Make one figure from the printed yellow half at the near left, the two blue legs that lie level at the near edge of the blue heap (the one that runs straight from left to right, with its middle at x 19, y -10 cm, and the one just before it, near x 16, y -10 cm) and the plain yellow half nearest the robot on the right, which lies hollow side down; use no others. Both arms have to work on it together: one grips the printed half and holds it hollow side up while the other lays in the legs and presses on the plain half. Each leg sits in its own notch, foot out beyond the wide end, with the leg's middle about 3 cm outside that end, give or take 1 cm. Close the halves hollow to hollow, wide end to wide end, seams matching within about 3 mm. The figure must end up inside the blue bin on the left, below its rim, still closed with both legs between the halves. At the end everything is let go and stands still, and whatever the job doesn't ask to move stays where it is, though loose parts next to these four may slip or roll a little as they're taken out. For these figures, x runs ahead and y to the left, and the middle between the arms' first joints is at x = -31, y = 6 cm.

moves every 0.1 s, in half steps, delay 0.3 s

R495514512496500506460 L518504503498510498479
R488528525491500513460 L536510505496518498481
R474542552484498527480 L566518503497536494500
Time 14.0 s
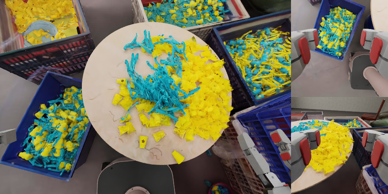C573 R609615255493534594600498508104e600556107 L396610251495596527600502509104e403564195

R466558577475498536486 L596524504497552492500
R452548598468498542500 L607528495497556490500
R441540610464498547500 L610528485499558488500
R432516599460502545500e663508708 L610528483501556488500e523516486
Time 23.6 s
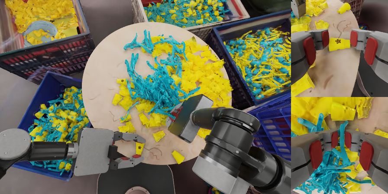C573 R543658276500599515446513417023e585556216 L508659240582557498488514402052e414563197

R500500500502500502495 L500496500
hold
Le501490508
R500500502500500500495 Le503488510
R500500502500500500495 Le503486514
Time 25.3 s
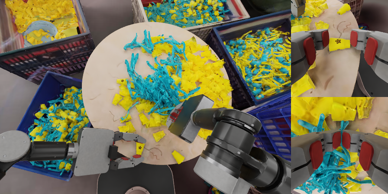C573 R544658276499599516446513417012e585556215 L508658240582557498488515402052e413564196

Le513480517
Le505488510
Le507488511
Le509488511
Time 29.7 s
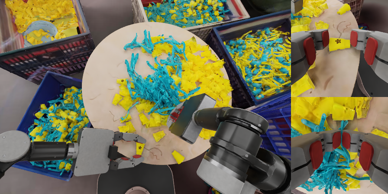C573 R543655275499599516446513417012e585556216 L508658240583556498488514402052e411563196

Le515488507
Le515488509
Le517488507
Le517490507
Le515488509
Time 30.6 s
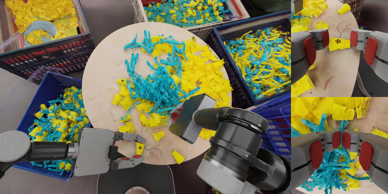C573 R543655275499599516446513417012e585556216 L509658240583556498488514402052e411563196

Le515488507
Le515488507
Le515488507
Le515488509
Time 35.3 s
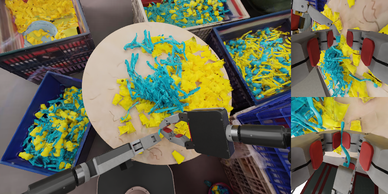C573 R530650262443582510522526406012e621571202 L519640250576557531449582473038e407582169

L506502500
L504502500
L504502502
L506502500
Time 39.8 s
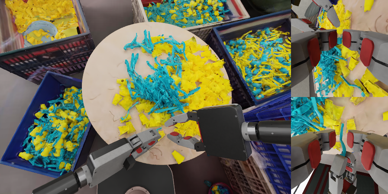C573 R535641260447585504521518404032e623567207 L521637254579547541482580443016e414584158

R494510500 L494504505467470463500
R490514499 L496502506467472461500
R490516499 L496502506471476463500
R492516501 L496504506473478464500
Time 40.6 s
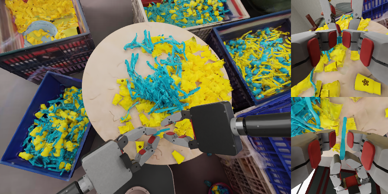C573 R532645260449586501520513403032e618565210 L520638256579526556544539419016e413585151

hold
hold
hold
R496512500494504498495
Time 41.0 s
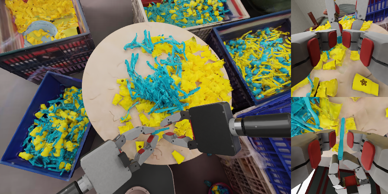C573 R532645260449586501520513403032e617565210 L519638257579525557547536419016e413585151

R492522499488504495495
R488524497492502495500
R488520501
R490516499
R494512500
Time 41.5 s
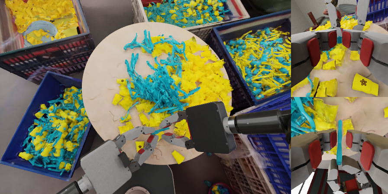C573 R531649260451587497519507402027e614564212 L519638257579525556547536419016e413585151

R496506500500500500491
R500502500500500500491
R500500500
hold
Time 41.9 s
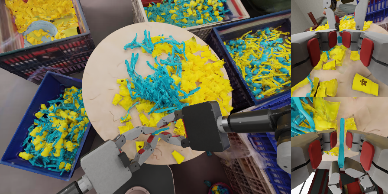C573 R529651260451587498518508402018e612564212 L519638257579525556547536419016e413585151

hold
R500500500500500500496
hold
hold
hold
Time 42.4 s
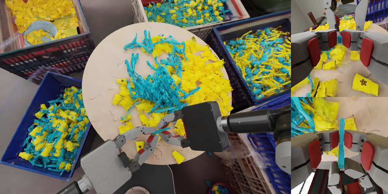C573 R529652260451587498518508402012e612564212 L519637257579525556547536419016e413585151

hold
hold
hold
hold
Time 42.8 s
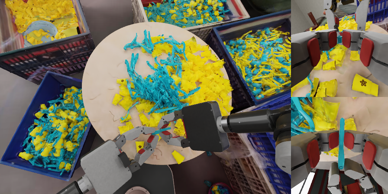C573 R529652260451587498518508402011e612564212 L519637257579525556547536419016e413585151

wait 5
L500500500500500500519
L500502500500500500519
L500502500500500500505
hold
hold
hold
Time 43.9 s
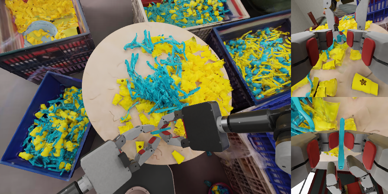C573 R529652260451587498518508402011e612564212 L519638257579525556547536419036e413585151

hold
hold
hold
hold
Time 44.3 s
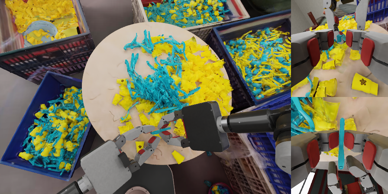C573 R529652260451587498518508402011e612564212 L519638257579525556547536419034e413585151

hold
L491496493
L481494488
L474496478498504502539
L468496473496506504539
R502498498 L470510469489518511510
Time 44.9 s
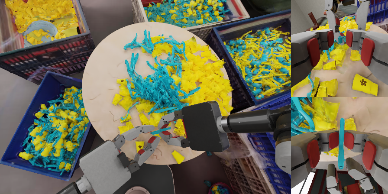C573 R529652260451587498518508402011e612564212 L517637256579524557547536419035e411585150

R504498498 L477520466483528515500
R510492501 L474522470482532519500
R514488501 L474526470478534520500
R518486499 L474524474480534518500
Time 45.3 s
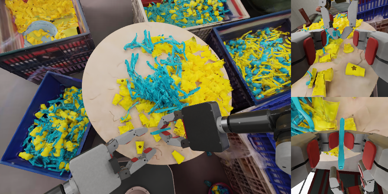C573 R529651260451587498519508402011e613564212 L512639248584534543533530411073e404584153

R520484500 L476524476481532516500
R520484500 L487528487487522511500
R520484500 L498532496496512506500
R518484499 L506538497496504504500
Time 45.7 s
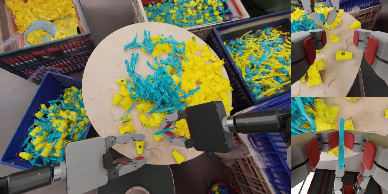C573 R532648260451587498519508402011e615564212 L507645241585551513505517402072e398579171

R518486501 L508540501
R512490501 L506528502
R508494501 L506516502
R504498500 L504508500
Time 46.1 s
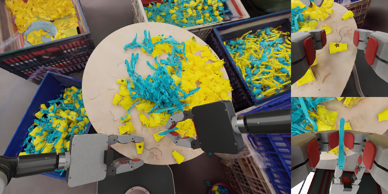C573 R536645259451587498519508402011e618564211 L507654239583555507499514401072e400575180

hold
hold
hold
L500500502500500500495
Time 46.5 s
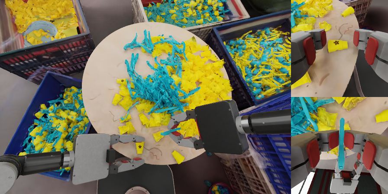C573 R537644259451587498519508402011e620564211 L507656240584555507499514401072e403575182

L502502504500500500495
L502502504
L502502502
L502502504
L502502504500502500500
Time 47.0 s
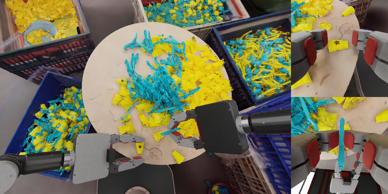C573 R538644259451587498519508402011e620564211 L508656240584555507499514401066e403574183

hold
L500502504
L500504502
L502504502
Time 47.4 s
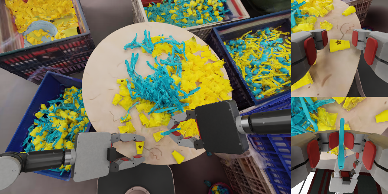C573 R538644259451587498519508402011e620564211 L508657241584555506499514401066e404573184

L502504502
L500504502
L500504500
L500504500
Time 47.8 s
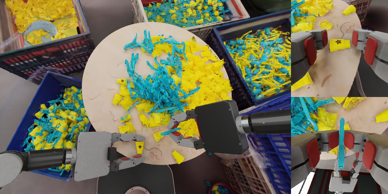C573 R538644259451587498519508402011e620564211 L508658241584555506498514401066e405573186

hold
L500502500
L500504500
L500500500
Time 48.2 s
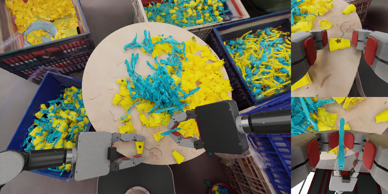C573 R538644259451587498519508402011e620564211 L508659241584555506498513401066e406572186

L500500500
hold
hold
hold
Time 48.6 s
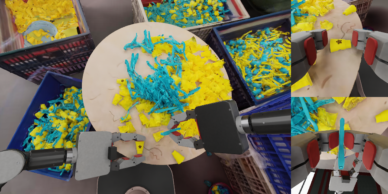C573 R538644259451587498519508402011e620564211 L508658241584554506498514401066e406572186

hold
L500500500500500500486
L500502500500500500486
L500502500500500500505
hold
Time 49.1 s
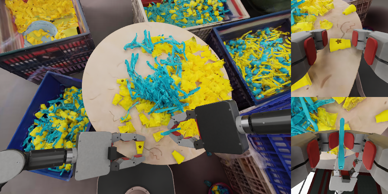C573 R538644259451587498519508402011e620564211 L508659241584554506499513401055e406572187

hold
hold
hold
hold
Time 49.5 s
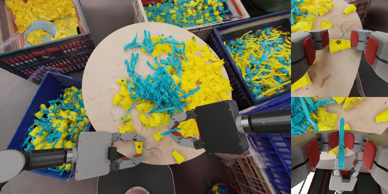C573 R538644259451587498519508402011e620564211 L508659241584554506498514401051e406572187

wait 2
L500492500
L500486500
L500474498
L500466498
L500476498
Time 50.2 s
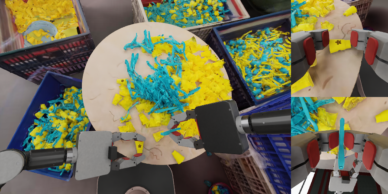C573 R538644259451587498519508402011e620564211 L509657242584554507499514401051e405572186

L498486500
L498494500
hold
hold
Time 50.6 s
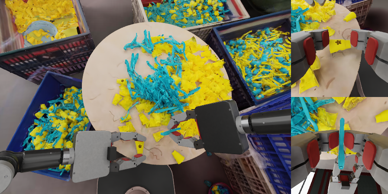C573 R538644259451587498519508402011e620564211 L509651242584554507499514401051e403574183

hold
L500492500494496496500
L498484500487490493500
L494468501471480488500
L494456501459472481500
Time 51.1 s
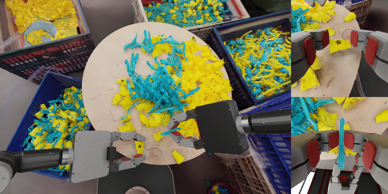C573 R538644259451587498519508402011e620564211 L509650242585553506500513401051e402574183

R498490496498504506500 L490446505450468476500
R497478494493508509500 L488440503442466473500
R497458488487518517500 L488438505442468473500
R494438481480526526500 L488440503440472473500
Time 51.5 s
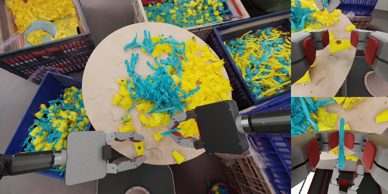C573 R537643259449586498517508402011e621564210 L507641242590543509519480404051e399575179

R494428477473528532500 L490440505438474471500
R494418475471532536500 L490440505438476471500e502508480
R494414475467530535500 L488440503438480471500
R494416473465528535500 L490436503438482469500
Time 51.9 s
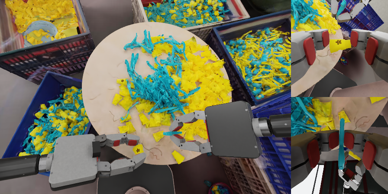C573 R535631255434575495500494400011e627566205 L505627243595528513529434431051e396577175

R492416475463526535500 L490438505437484467500
R492416473461522537500 L490440503437486467500
R484416475457518535500 L488438505437490467500
R476418472453514532500 L488438503437494467500
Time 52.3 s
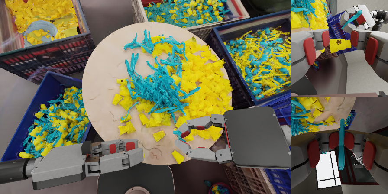C573 R533611249415552495485465408011e632569198 L503614243598511516515404476051e395577172

R460416473452510528500 L490440505437498467500
R446418471448504524500 L490440503437500465500e508504495
R436416471446498522500 L490438505437502465500e511504493
R430416470446496522500e456506518 L490438505439504465500
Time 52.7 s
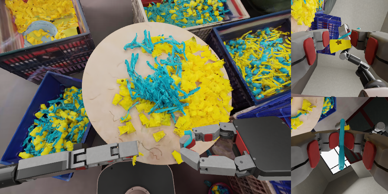C573 R528592243404527491487431429011e631571194 L500600243598495519490404527051e395578171

R428416470444492519500e452506520 L490440503439508465500
R426416470444490517500 L490440501439512463500
R428416470445486515500 L490438503439514463500
R428416468445484515500 L490438503441516463500
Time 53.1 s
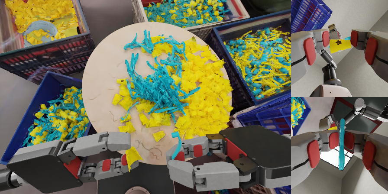C573 R514575236402505481502406466011e624572197 L498586245595478523469435569051e395578170

R436424473453484514500 L492446501448516468500
R446436475461484511500 L494454503456516470500
R463456485473490508500 L496470502472510480500e514504499
R479476490486494505500 L498482502485506491500e511504493
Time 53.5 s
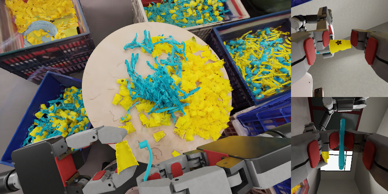C573 R499557230405484473515401507011e614572201 L496573245590463525467483593051e396578170

R490490495494496501500 L498492500494502496500
hold
hold
hold
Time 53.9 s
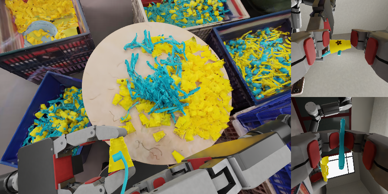C573 R493551228408477470517404522011e609571203 L495568245587458526471499596051e397579170

hold
R496506500498502500500
R492510499498504502500
R488514497498506504500
R486518497496508504500
R488514495496506502500
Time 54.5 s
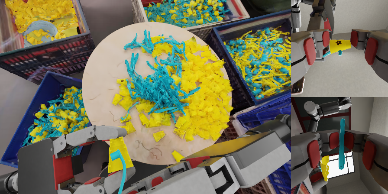C573 R492551228407475471518404523011e608572202 L495568245587458526471500596051e397579170

R492510495498504502500
R496506498
hold
hold
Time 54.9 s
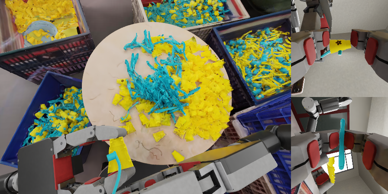C573 R490554227407473476521405524011e607575197 L495568245587458526471499596051e397579170

hold
R500502502
R500504502500500496500
hold
R500502500
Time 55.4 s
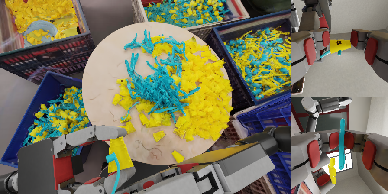C573 R490554227407473477522405524011e607575197 L495568245587458526471499596051e397579170

R498504502
R498504502500498498500
R500504500
R500504500
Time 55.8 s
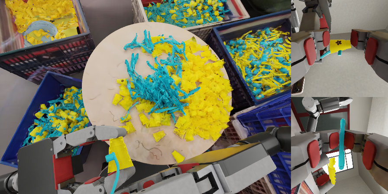C573 R489555227406474477520405524011e607575197 L495568245587458526471499596051e397579170

hold
R500504500
R500504498
hold
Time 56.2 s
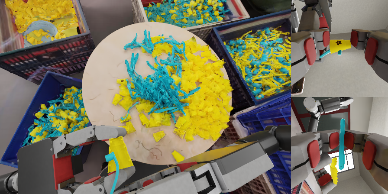C573 R489555227406475476519405524011e607575197 L495569245587458526471499596051e397579170

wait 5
R500494498
R502486498
R514480497
R524478498
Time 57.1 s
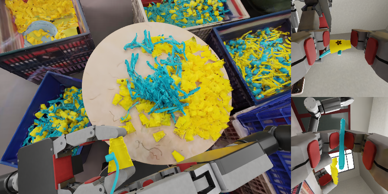C573 R489555227406475476519405524011e608575197 L495569245587458526471500596051e397579170

R552492504502502500500
R577506512 L500502500502500502500
R575532520519506494500 L504516498515494511500
R566552526535512489500 L506528499527488518500
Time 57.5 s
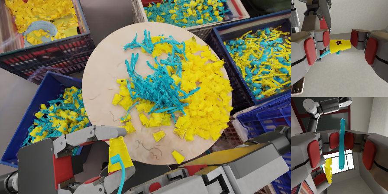C573 R496552227406475476519405523011e612575196 L495569245587458526471499596051e397579169

R558566529545516486500 L508540497540486525500
R552576530553516484500 L510550497551482534500
R550578528554512482500 L510554499555482537500
R550576528554510480500 L510558495557484537500
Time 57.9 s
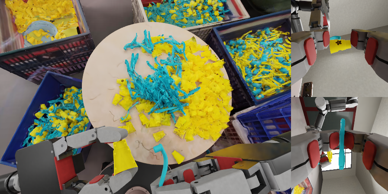C573 R510561232403487479514401498011e621574195 L496574244590464525465476591051e397579168

R550576530556508481500 L510558497559488537500
R550576530556504481500 L510558495559490537500
R550576528554500478500 L510556497559492535500e515504491
R548576528554498476500 L510556495559496535500e517504493
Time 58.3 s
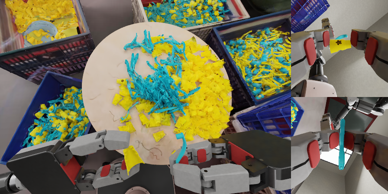C573 R521579238401509486498411455011e627573194 L499587243595480524469430564051e397580166

R536582529552494474500 L512554499561498535500
R524588528548488472500 L512556497561500535500
R512592529543482469500 L510556495559504535500
R502596530541478467500 L510556495561506535500
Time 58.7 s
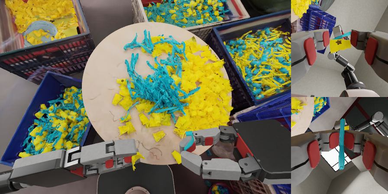C573 R531597244405531493486439422011e631571194 L501600243597496522491403522051e399580165

R498596530539474467500 L512556497561510533500
R496596528537472467500 L512556495559512533500
R496596528535468467500 L512554497559514533500e516502501
R498596528533466469500 L512556495559516533500e518502501
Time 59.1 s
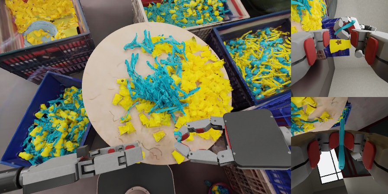C573 R532619251417556492489472405011e628569200 L503612242597512520517405474051e400581165

R498594530531466468500 L512554497560520531500
R496596528529464468500 L512556495560524531500
R496568520520472478500 L510556499560524531500
R497540512511482485500 L512556495558526531500
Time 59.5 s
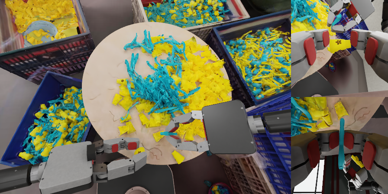C573 R532641257437577491511498401011e620565209 L506625241594528517532435431051e403581166

R498518506505492492500 L512554495556530531500
L512554495556534529500
L510554497546530524500
L508552499536524521500
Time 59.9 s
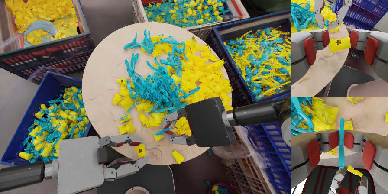C573 R531652260448585491526506404011e612561215 L509637240589543514525480405051e404581169

L506548500523516512500
L504544498512508505500
L500540500506502502500e515498507
L500536500
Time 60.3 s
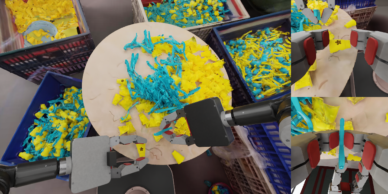C573 R531652260448585491526506404011e612561215 L510649239584553511506511401051e406580172

L500522502
L498512502
L500504504
hold
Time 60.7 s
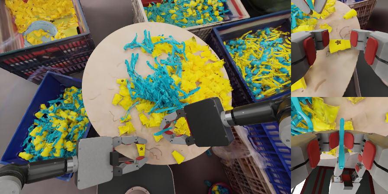C573 R531652260448585491526506404011e612561215 L511657239584553512505513401051e408579174

hold
hold
hold
L498502500
